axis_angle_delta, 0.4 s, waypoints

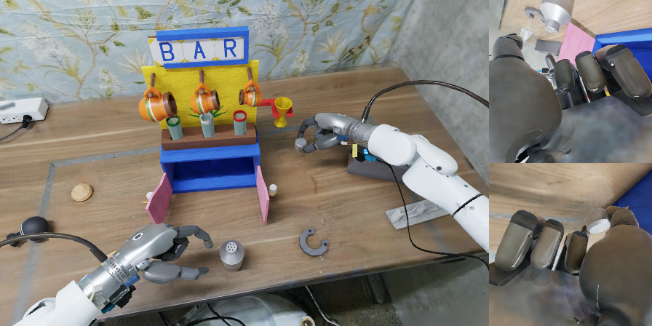R 618 -245 99, 7 50 -87, -97 25 6, 30, tips -53 -141 235, -53 -183 237, -22 -139 139, -2 -145 133, 13 -153 127. L 335 61 153, -19 -73 -66, 95 -31 7, 38, tips -54 146 218, -55 196 219, -21 150 135, -3 156 125, 14 163 110. Camera 108 26 793, 57 -12 -82, -20 -98 0

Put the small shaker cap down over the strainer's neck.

right position: -2.9 2.8 3.5; rotation: 0.00 -0.08 1.00 4.1; gripper: 0.0; ring: 0.0 0.0 0.0
left position: -0.2 0.4 0.4; rotation: -0.56 -0.52 -0.64 1.3; gripper: 4.0; thumb: 0.0 0.0 0.0; index: 0.0 0.0 0.0; ring: 0.0 0.0 0.0; little: 0.0 0.0 0.0
